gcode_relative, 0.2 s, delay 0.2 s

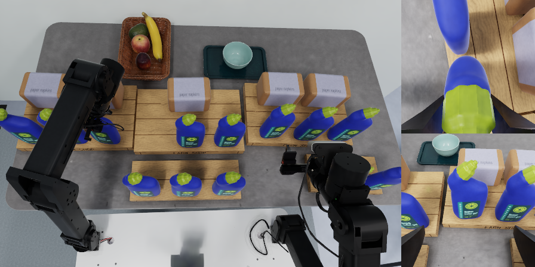R 198 -304 297, 79 -1 -61, -1 -100 0, 88. L 332 269 202, 7 37 -92, 99 -17 1, 35. Camera -7 8 932, 37 -7 -93, -4 -100 6

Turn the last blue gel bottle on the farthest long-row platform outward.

T1 G91 G1 X0.0 Y0.0 Z0.0 A0.0 B0.0 C0.0 S87.4
T2 G91 G1 X-1.9 Y-2.2 Z-4.5 A-0.5 B0.5 C0.3 S0.0
